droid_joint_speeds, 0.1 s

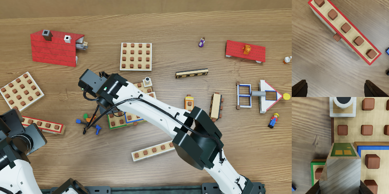R joints 55 131 114 -63 8 42, 301 130 85, 19 4 -98, 20 -98 0, 30. L joints 39 56 50 -61 4 6, 176 376 168, 35 18 -92, 52 -86 3, 52. Camera 34 36 906, 34 -1 -94, -3 -100 0

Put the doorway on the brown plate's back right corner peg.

[0.00, 0.00, 0.00, 0.00, 0.00, 0.00, 1.00, -0.01, -0.01, 0.00, 0.01, -0.01, 0.00, 0.42]
